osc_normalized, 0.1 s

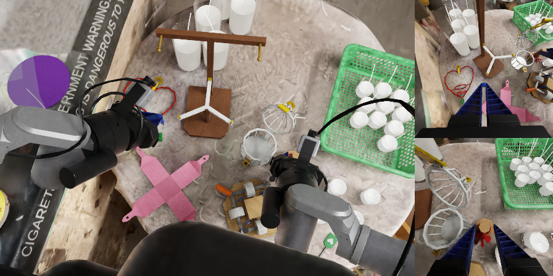R 422 -154 73, 71 -3 -71, -5 -100 0, 43. L 389 199 191, 64 -30 -71, -42 -91 0, 10. Camera 138 7 914, 30 9 -95, 27 -96 0

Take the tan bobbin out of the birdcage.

[-0.078, 0.000, 0.083, 0.000, 0.000, 0.000, 0.14, 0.000, 0.000, 0.000, 0.000, 0.000, 0.000, 1.00]
